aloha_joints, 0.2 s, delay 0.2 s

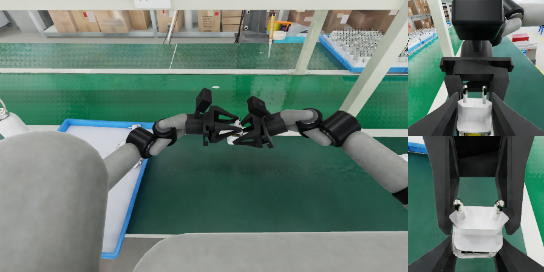R joints -3 49 -15 -129 12 16 -62, 462 -33 119, 7 86 -50, 99 0 13, 35. L joints -9 43 -27 -114 31 -8 -57, 458 -28 170, 0 -100 -3, -99 0 -13, 33. Torso joints 570. Base. Camera 64 59 539, 69 0 -72, -1 -100 -1
[-0.151, 0.752, -0.479, -1.998, 0.533, -0.134, -0.996, 0.37, -0.061, 0.859, -0.260, -2.245, 0.217, 0.288, -1.085, 0.39, 0.570, 0.000, 0.000, 0.000]

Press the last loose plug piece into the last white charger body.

[-0.150, 0.764, -0.487, -2.019, 0.515, -0.129, -0.952, 0.00, -0.062, 0.860, -0.261, -2.244, 0.217, 0.287, -1.084, 0.00, 0.570, 0.000, 0.000, 0.000]
